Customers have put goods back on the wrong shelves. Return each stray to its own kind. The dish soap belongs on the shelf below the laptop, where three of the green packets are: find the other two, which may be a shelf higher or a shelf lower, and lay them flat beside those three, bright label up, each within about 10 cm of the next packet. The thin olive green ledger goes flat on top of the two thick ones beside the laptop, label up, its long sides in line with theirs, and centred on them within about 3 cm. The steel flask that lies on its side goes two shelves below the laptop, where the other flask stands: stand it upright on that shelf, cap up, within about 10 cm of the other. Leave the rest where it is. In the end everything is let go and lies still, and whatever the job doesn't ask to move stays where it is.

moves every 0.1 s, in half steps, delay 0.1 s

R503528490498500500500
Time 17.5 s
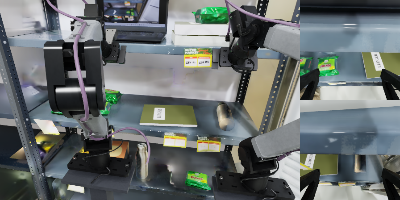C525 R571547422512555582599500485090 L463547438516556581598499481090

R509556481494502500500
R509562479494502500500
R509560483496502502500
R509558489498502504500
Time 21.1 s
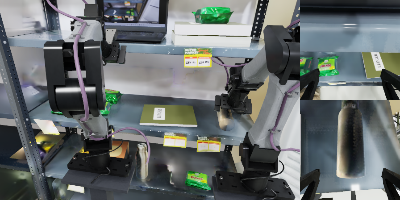C525 R587601438514579560597500478090 L463547438516556581598499481090

hold
hold
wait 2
R505512522494500502500
R511522545488500503500
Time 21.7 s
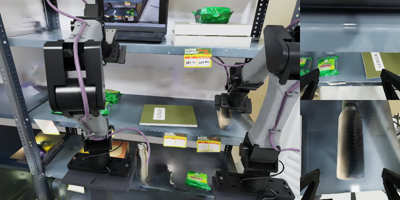C525 R588601439514579560597500478090 L463547438516556581598499481090

R513538553488500503500
R511546541490500503500
R507546520492500503500
R505536520
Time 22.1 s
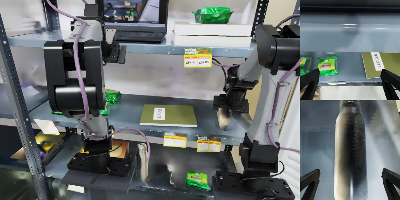C525 R589609446513583554597500477090 L463547438516556581598499481090

R506524524
R504516524
R503514520
R503514516
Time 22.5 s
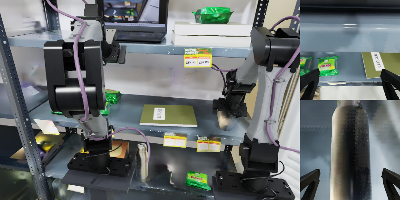C525 R590613449513583554597500477090 L463547438516556581598499481090

R505512516
R505514514
R505514514
R503512510
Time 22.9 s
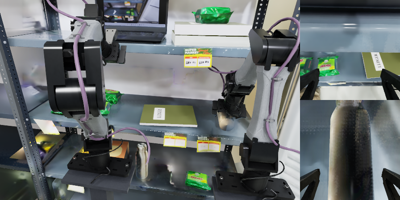C525 R591615451513583555597500477090 L463547438516556581598499481090

R501506508
R500502504
R500500502500500500460
R500502500500500500460
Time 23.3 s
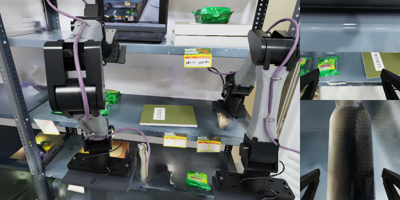C525 R591616452513582555597500477065 L463547438516556581598499481090

R500504500500500500460
R500502500500500500460
R500504500500500500460
R500504500500500500460
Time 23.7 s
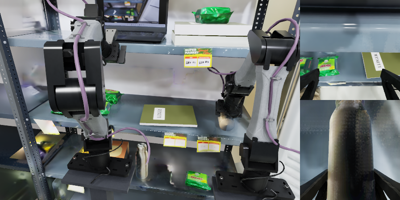C525 R591616452513582555597500477059 L463547438516556581598499481090

hold
hold
hold
hold
hold
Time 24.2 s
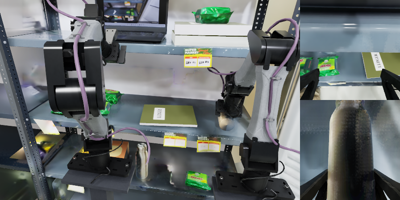C525 R591616452513582556597500477059 L463547438516556581598499481090

R500502496
R500502496
R500502496
R500502496
R500502496
R500502496
R500502496
R500502496
R499474490500500500490 L517520489499506492500
R499444486504500500490 L535540478499510482500
R499430482 L541546475499512478500
R490422473516496497490 L551542477500516474500
R484424469528492492490 L559538482504518470500
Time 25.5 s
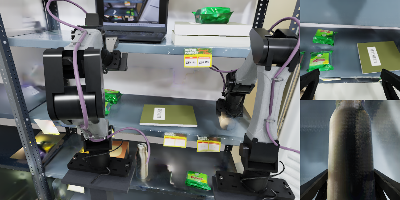C525 R590612449513583554597500478059 L466556433523558578597491478090

R478436463534488492490 L561542482504520468500
R476430475539484489490 L565544486502520466500
R470418494547480487490 L568540492502522464500
R471412510547480489490 L562530496502520466500
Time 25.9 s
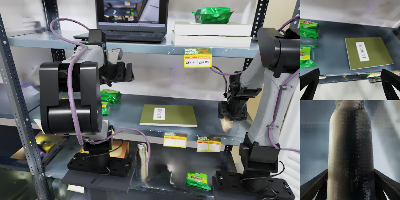C525 R587610437512579560599498483059 L475566430538555574592476470090

R465406520549476489490 L564528504500522464500
R463406524549472487490 L571526510500524464500
R467416524543474489490 L563516512502522468500
R462418528541470487490 L567516518498522468500
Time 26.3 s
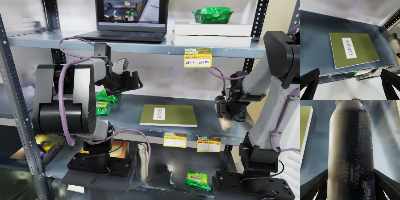C525 R582603435507569572600495496059 L485576430555552566583459463090

R458420535543466487490 L572508525500524464500
R462426534539470489490 L564502524500522470500
R458428537539468489490 L566502526498522468500
R455426543539464487490 L574494531500522466500
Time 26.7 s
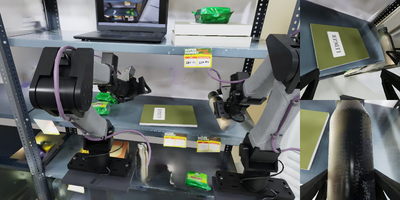C525 R578601435500564577599491507059 L493582433566549557574446460090

R459428541537468490490 L566486526502522470500
R455432543537466490490 L570488528500522468500
R453440541535464490490 L574482533500524466500
R456446539531466490490 L568482530500522470500
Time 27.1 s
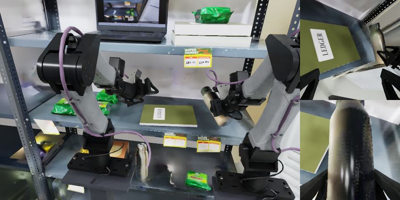C525 R573598439491557581597485521059 L503585437577542547562434457090

R452446539531464490490 L574474533500522468500
R451442541535462490490 L579454543504522466500
R453440543536464492490 L577452545506522468500
R451436545538464492490 L577454545502524468500
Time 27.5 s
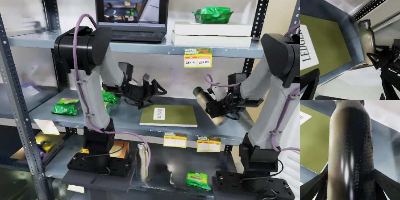C525 R568600440479555581591480537059 L515588443587534535547423457090

R453432547538464492490 L573452541502522468500
R453428547538466492490 L573454537502522470500
R461426545536472494490 L556460525502518476500
R470426540534480496490 L545462519503516478500
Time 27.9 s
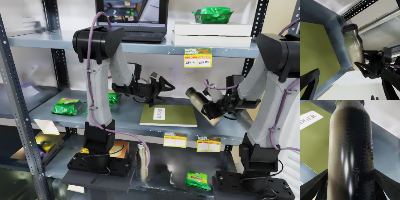C525 R564600442471553580585476547059 L523586448593525528535417457090

R478430533530486498490 L539464520503514482500
R482434531528490500490 L537470518503514484500
R484436529526492502490 L533474514503512486500
R486436529524494502490 L529478510503512488500
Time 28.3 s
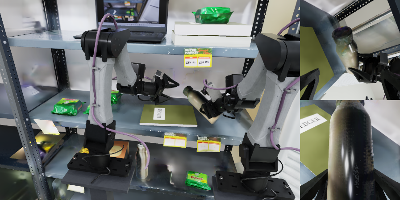C525 R562598444468549581583472549059 L528584451596519523527414456090

R488444527522496503490 L527480510503510490500
R493456518516498501490 L525480510503510490500
R497474508510498501490 L525480508503510490500
R500486502 L523482509501510490500
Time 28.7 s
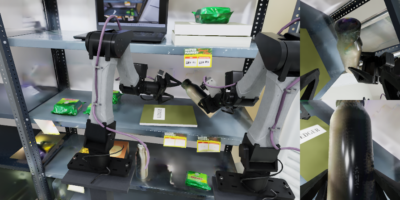C525 R561593447466543584582469549059 L531583452597516520523413456090

R502492500 L518484505503508492500
R502496500 L512484503504506494500
L508486501504506496500
L508486501504504498500
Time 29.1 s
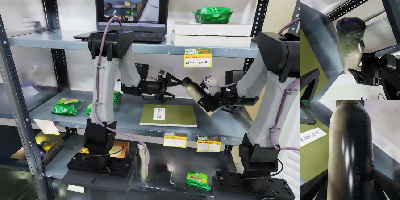C525 R560591447466541584581469549059 L532583453597514519521412457090

R504502500 L508488501506504498500
R504502500 L508488501504504498500
L506490502504504498500
L504494500
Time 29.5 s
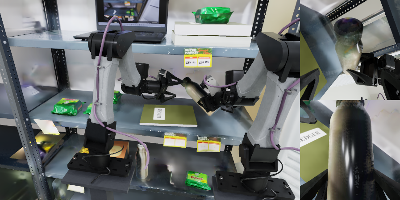C525 R560591447466541584581469549059 L533581453598513518520413455090

hold
hold
hold
hold
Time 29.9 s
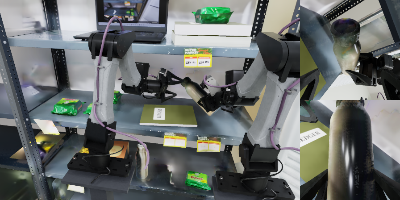C525 R560591447466541584581469549059 L533581453598512517519413455090

hold
L518506507
L537510514
L558512522500496498500
L558508526500494498500
L544504527502490498500
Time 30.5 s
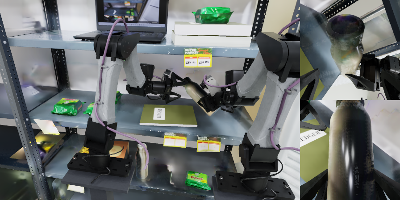C525 R560592447466542584581469549059 L541584454598512514517412455090

L536498526502490498500
L530498524502490500500
L529498522502492500500
L525500518502492500500
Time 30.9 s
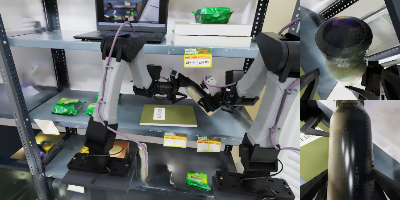C525 R560592447466542584581469549059 L548584456598511515517413454090

L515502517500492500500
L513504515500492500500
L513502517500494500500
L515500515500494500500
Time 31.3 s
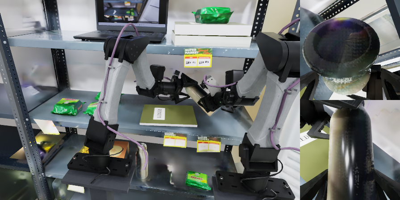C525 R560592447466542584581469549059 L550584457598511516517413454090

L515500515500494500500
L511500513500494500500
L505502512500494502500
L501502512500494502500
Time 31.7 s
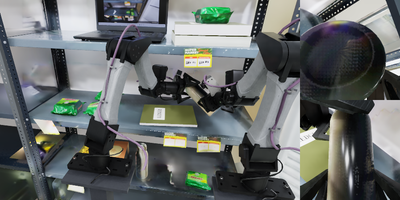C525 R560592447466542584581469549059 L553584457598511516517413454090

L499502510500494502460
L499502510500494502460
L499502508500494502460
R500504500 L500498504500498500460
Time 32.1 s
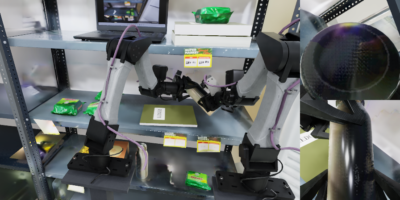C525 R560591447465541584581469549059 L553585458598511517518413455058

L500498502500498500460
R500504500 L500498502500498500460
R502504500
R502504500
R502504500
R500504500
hold
hold
R502504500
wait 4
R500502500500500500532
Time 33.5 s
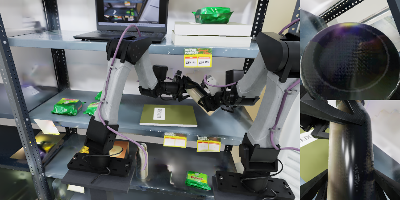C525 R560591447466541584582469549059 L553585458598511518518413455058

R500502500500500500532
R500504500498500500528
R500510496 L498492498
R500514494494500500500 L498490498504504498490
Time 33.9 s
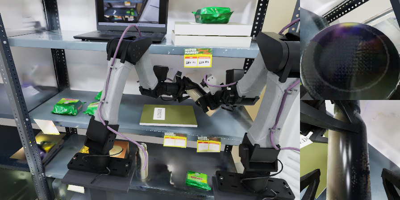C525 R561589448466539586582467547089 L553586459597513520521412457058

R499516492494500500500 L498488498504504498490
R499516492494500500500 L500490496504504498490
R508504473494500500500 L502490496504504498490
R515490455494500500500 L502490496504504498490
R520472433 L500490498
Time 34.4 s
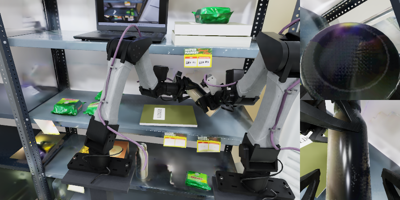C525 R562590446467541585582468547089 L553586458597513518520412457058

R521460422 L500490498
R510478435494494498500 L500490500
R494488432488496503500 L500490502
R483494425482498507500 L500492502
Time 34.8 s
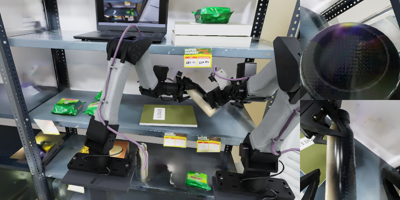C525 R566579437469538587584467544089 L553586458598513517519412456058

R481484421483500509500 L500492502
R481472423483504511500 L499494482502496500490
R481472427479506513500 L497498460498494504490
R486462433481508515500 L494502442494490506490
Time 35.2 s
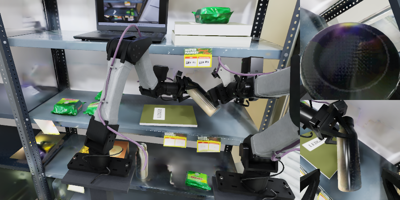C525 R564571426469538587586472543089 L552585455597513519520413456058

R490448441483510515500 L495508426493486510490
R492448444483510515500 L495518420491482513490
R493448446483510513500 L489526421487480515490
R495468456485508511500 L489528447487480513490
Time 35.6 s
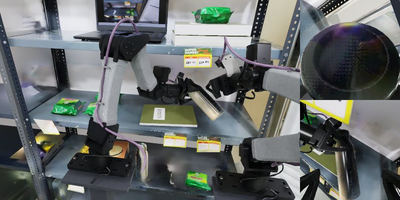C525 R562559420470538587589478540089 L553584441596516521524413457058

R497468458485508511500 L483540453487478517490
R499462460485510511500 L479552451485474521490
R497438458489510511500 L474566436484472525490
R496448464493508508500 L479558449485476521490
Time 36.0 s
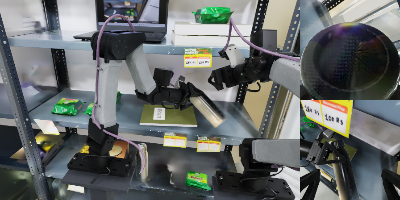C525 R562551415472541587592485537089 L552586431594523527532414461058

R500450468493508508500 L473566460487474523490
R502452472491510511500 L468578466488470527490
R502432474493512512500 L461590458488466531490
R501448482495508508500 L468574466490472525490
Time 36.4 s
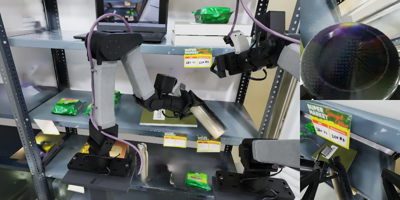C525 R562540411473540588594490533089 L550593422588533534544417466058

R501452488493508508500 L464574476492472527490
R504450494491510511500 L459578483494468528490
R504430498491512511500 L453588479496464532490
R504418502495512512500 L448598475494464534490
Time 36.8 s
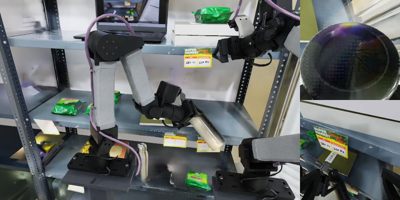C525 R563528411475540588596495529089 L548601416582541541554421471058

R506422504495512512500 L445604479494464536490
R506428506495512512500 L439610488497462540490
R505430512495512512500 L435610492499460540490
R505430518495512512500 L433606494499460540490
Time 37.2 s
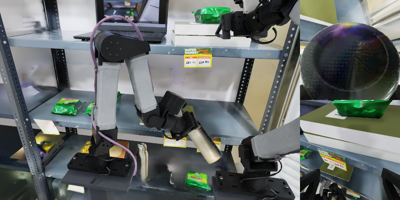C525 R563511414478538590597502523089 L545613410569553549568430478058

R505430520495514512500 L430604500501460540490
R506434530495514514500 L426600509503460542490
R504438536497514514500 L427598513505460542490
R507444542497514514500 L429592515507460540490
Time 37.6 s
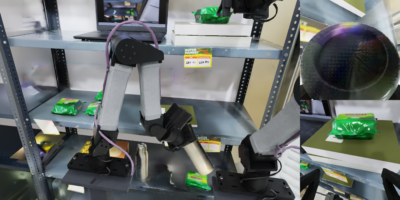C525 R564500419481537591598508517089 L540624408556561556579440487058

R505450550497514514500 L429588519509462540490
R506452556497514516500 L425588519511462541490
R504458560497514516500 L419588519511462541490
R504466560497512516500 L413592520513460545490
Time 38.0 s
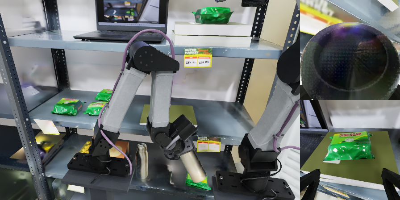C525 R565491431485536592598516510089 L537634410541566564586450496058

R502474564497512514500 L403598522515458549490
R501488552497510512500 L405584522515464545490
R502500528497506508500 L397582525517464547490
R500506504496504504500 L390580527519464551490
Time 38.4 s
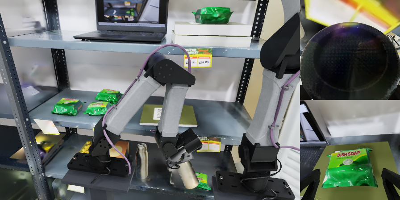C525 R565488442487536592597523505089 L532647413522568570592462508058

R499498490 L395574527519466549490
R499494490 L388574529519466553490
R497494492 L380570536520464555490
R497492492 L380564536520466555490
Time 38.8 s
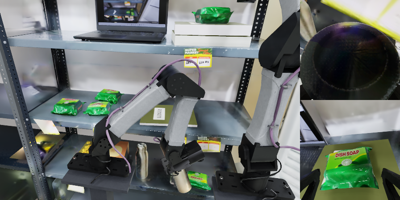C525 R565488441488537592597523504089 L529659417505566575594471519058

R498496494 L374558542520466557490
R500496494 L373552548520466561490
R500498496 L379546550518468559490
R500498496 L386532559516472557490
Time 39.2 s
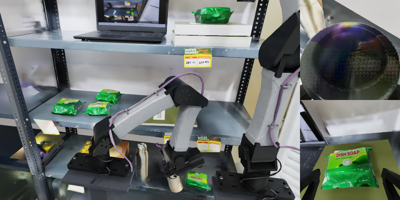C525 R565488441488537592597523504089 L524668427488562577592478532058

R500498496 L392518561512478557490
L400510561510482556490
L407508548506486556490
L414512532503492552490
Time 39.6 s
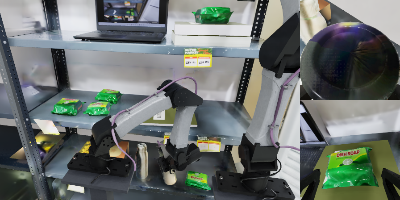C525 R565487440488536593597523504089 L521669440477558578590482540058

R500504504 L415518517501496550490
R500504504 L416522507499498546490
R500502504 L420520503499496542490
R498502504 L428516501500496538490
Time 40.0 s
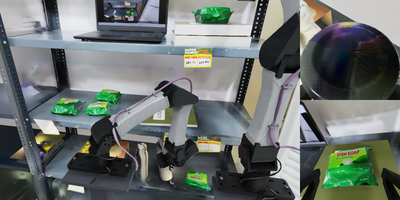C525 R565487440488536593597523504089 L518671444473557578591487540058

R500502502 L434514500500496536490
R500502504 L434516496500496534490
R500502504 L432518500500494534490
R500502504 L432516502500494532490
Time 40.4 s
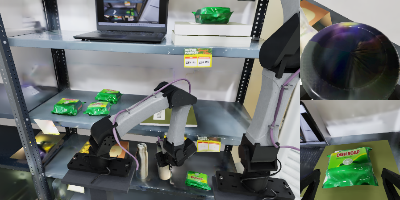C525 R565487440488536593597523504089 L518672446473556578592490539058

L434514502502492530490
L438508498502492526490
L440506498502490524490
L442506496502490524490
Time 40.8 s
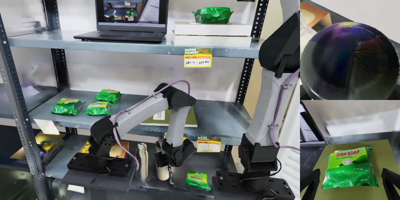C525 R565488441488537592597523504089 L517673447473556578592492537058

R500498498 L440506496502490524490
L440506496502490524490
L446504495503490522490
L457500493503492520490
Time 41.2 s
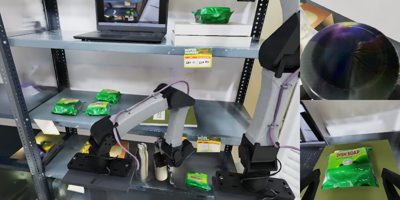C525 R565488441488537592597523504089 L513674447468555577591496541058

L473496492503496516490
L485498491501500510490
L491500491498500506490
L495504490
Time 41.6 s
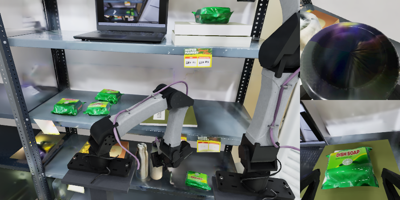C525 R565488441488537592597523503089 L510673447464552578591499542058

R500496496 L497504492
R500494496 L499504492
R500494496 L502504494
R500494498 L502502496
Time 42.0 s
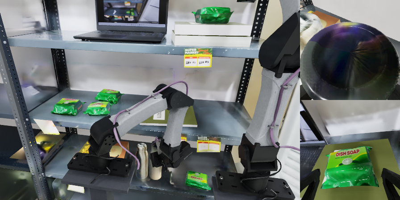C525 R565488441488537592597523503089 L510673447464552577591501542058

L500502496
hold
hold
hold
hold
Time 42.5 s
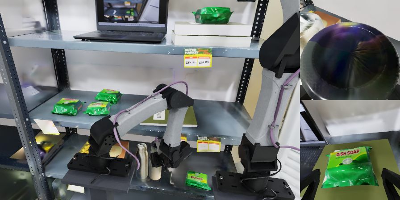C525 R565488440488537592597523504089 L510673447463552577591501542058

hold
hold
hold
hold
R500504504
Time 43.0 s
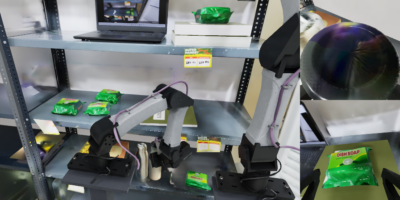C525 R565487440488536593597523504089 L509673447463552577591501542058

R500504502
R500504502 L502512500
R500504502 L502522500
R500504502 L504530500
R500504502 L504534502
R500504502 L506530504
L508526505
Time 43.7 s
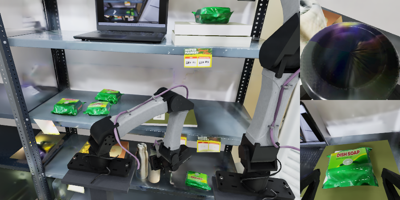C525 R565487440488536593597523504089 L508679446462552577591503542058

L510518505
L510514507
L510508505
L508504505
